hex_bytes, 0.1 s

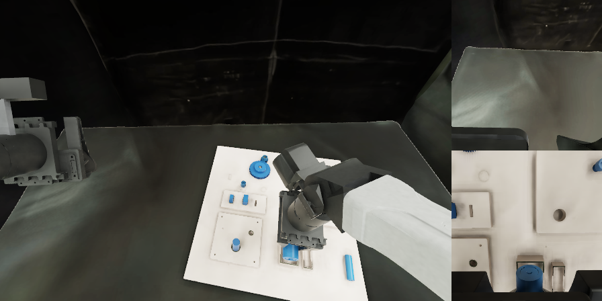R 130 490 130, 1 98 17, 99 2 -17, 29. L -297 331 227, -6 69 73, 100 2 6, 74. Camera 546, -2 78 63, 100 2 0

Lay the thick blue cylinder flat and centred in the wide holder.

800800800800800800FEE800800800800800800008
